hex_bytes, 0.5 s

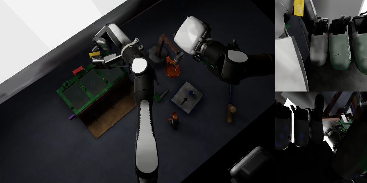R 189 990 377, 0 100 0, 63 0 -77, 70, tips 26 121 72, 30 27 78, 19 75 5, 35 73 -7, 50 72 -24. L -143 1095 383, -48 87 -12, -16 5 99, 10, tips 39 -96 64, 37 -59 66, 19 -76 8, 34 -74 -5, 46 -74 -24. Camera 1218, 0 97 22, 100 0 0

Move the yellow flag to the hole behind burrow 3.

80080080080080080035C8008008008008008008008008008008008008008008007BB81587D800800800FFF800800800800800800800800800800800800800800800
